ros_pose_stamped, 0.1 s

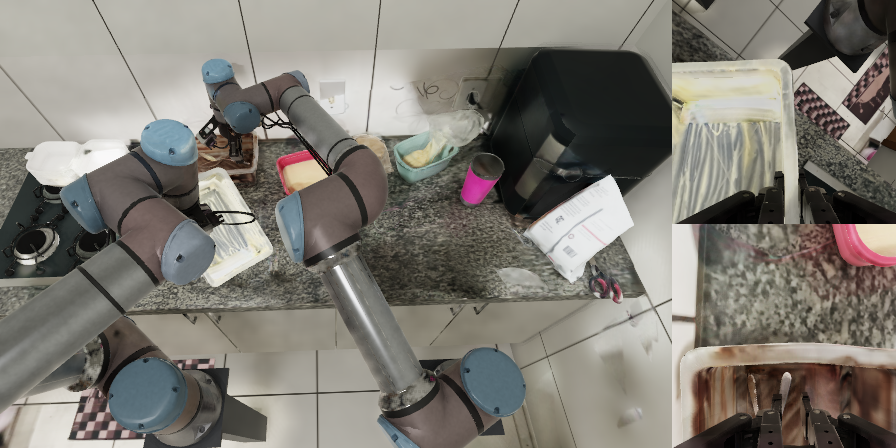R 696 250 43, -1 5 -100, -100 -7 1, 20. L 304 294 224, 0 27 -96, -61 77 21, 13. Camera -102 -18 932, 52 -2 -85, -4 -100 0
right_pose: {position: {x: 0.6962, y: 0.2499, z: 0.0431}, orientation: {x: -0.730, y: 0.683, z: 0.020, w: 0.014}}
right_gripper: {position: 0.0195}
left_pose: {position: {x: 0.3042, y: 0.2942, z: 0.2235}, orientation: {x: -0.319, y: 0.938, z: 0.126, w: 0.045}}
left_gripper: {position: 0.0131}

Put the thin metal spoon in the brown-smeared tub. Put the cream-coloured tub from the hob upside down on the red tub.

right_pose: {position: {x: 0.6896, y: 0.2395, z: 0.1262}, orientation: {x: -0.691, y: 0.720, z: 0.056, w: 0.030}}
right_gripper: {position: 0.0601}
left_pose: {position: {x: 0.3043, y: 0.2944, z: 0.2235}, orientation: {x: -0.318, y: 0.938, z: 0.126, w: 0.045}}
left_gripper: {position: 0.0003}
